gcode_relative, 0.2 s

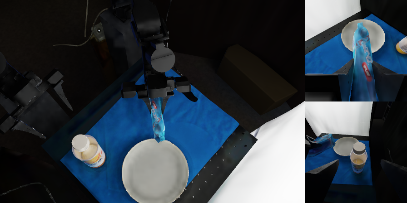R 284 -222 227, 83 9 -55, 11 -99 1, 86. L 421 -4 130, 52 -44 -73, -65 -76 0, 23. Camera 597 -209 817, -27 29 -92, 73 69 0

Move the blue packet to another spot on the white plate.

T1 G91 G1 X0.0 Y0.0 Z0.0 A0.0 B0.0 C0.0 S85.8
T2 G91 G1 X20.5 Y-19.6 Z0.9 A0.0 B0.0 C-0.7 S18.2
